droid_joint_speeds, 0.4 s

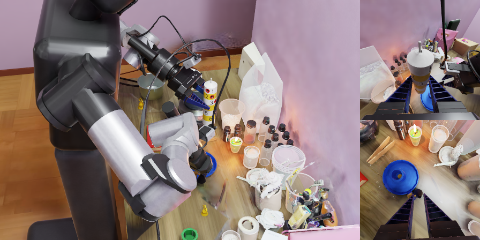R joints -46 -57 72 -128 -29 65 -45, 301 -101 69, 37 28 -89, 68 -73 5, 26. L joints -9 54 -42 -142 -3 40 46, 349 33 234, 71 -61 -36, -65 -76 2, 40. Camera 104 -983 1110, 11 73 -67, 99 -14 0

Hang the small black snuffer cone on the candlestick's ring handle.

[0.12, -0.39, -0.04, -0.36, 0.03, -0.25, -0.06, 0.74, 0.14, -0.37, -0.25, 0.12, -0.39, 0.05, 0.12, 1.00]
